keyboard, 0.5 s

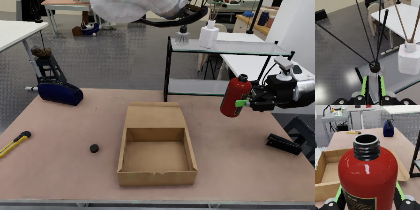R 279 334 477, -97 23 8, 9 1 100, 70. L 79 115 628, 32 34 88, 91 16 -39, 17. Camera 554, 3 62 78, 100 -4 0

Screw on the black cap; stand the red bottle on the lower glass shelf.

R> x40 L> a91 f95 s60 k23 e3 j13 z38
